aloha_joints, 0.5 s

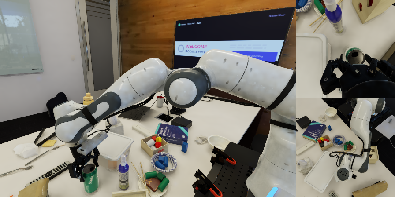R joints 24 73 5 -53 -4 111 7, 611 327 88, -27 -9 -96, -32 95 0, 88. Camera 92 549 642, 61 -72 -34, -76 -65 3
[0.426, 1.283, 0.096, -0.927, -0.061, 1.935, 0.126, 1.00]

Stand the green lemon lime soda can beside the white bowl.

[0.426, 1.277, 0.096, -0.944, -0.063, 1.968, 0.118, 0.77]
